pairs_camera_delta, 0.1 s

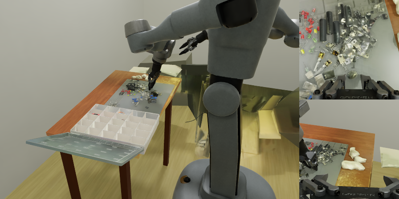R 176 -286 1418, -80 46 38, 11 -50 86, 102. L 6 -69 1388, -23 77 59, 47 -44 76, 28. Camera 648, 0 -87 -50

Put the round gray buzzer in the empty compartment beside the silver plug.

L: position x=-1 y=+2 z=-1 rotation rx=+0.0 ry=-0.1 rz=+0.1 grip=-13
